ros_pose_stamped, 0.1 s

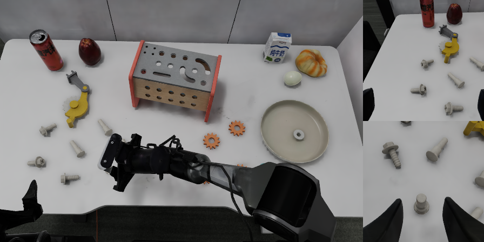R 214 164 99, 17 70 -70, 97 -22 1, 37. L 107 339 242, 83 17 -53, 15 -98 -10, 100. Camera -2 -5 851, 41 -1 -91, 3 -100 3
right_pose: {position: {x: 0.2138, y: 0.1638, z: 0.0993}, orientation: {x: -0.720, y: -0.576, z: -0.307, w: 0.238}}
right_gripper: {position: 0.0373}
left_pose: {position: {x: 0.1074, y: 0.3389, z: 0.2425}, orientation: {x: -0.872, y: -0.040, z: -0.481, w: 0.078}}
left_gripper: {position: 0.1000}

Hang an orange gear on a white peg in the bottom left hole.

right_pose: {position: {x: 0.2146, y: 0.1684, z: 0.0918}, orientation: {x: -0.722, y: -0.577, z: -0.302, w: 0.235}}
right_gripper: {position: 0.0360}
